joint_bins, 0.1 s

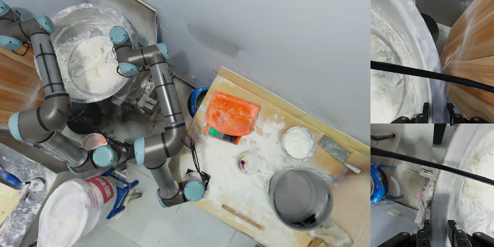R joints 126 -48 40 -82 -89 26, 548 293 279, 0 2 -100, -17 99 2, 30. L joints 127 -61 59 -89 -84 28, 455 824 291, -6 9 -99, -16 98 10, 28. Camera 232 -125 1458, 8 3 -100, 35 -94 0

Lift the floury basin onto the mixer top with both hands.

128 128 128 128 128 128 0 128 128 128 128 128 128 1
